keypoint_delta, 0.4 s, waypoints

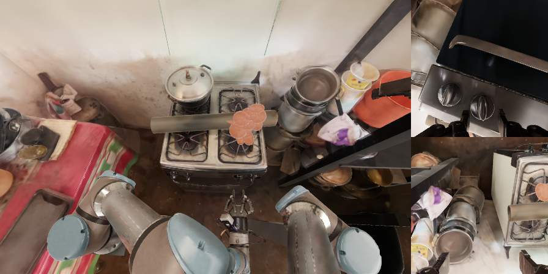R 463 338 275, 0 88 48, -100 -1 3, 87. L 141 827 95, 10 17 98, -95 32 4, 40. Camera 861, -2 90 43, 100 2 0

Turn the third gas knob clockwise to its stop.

L502503500500499500500499500
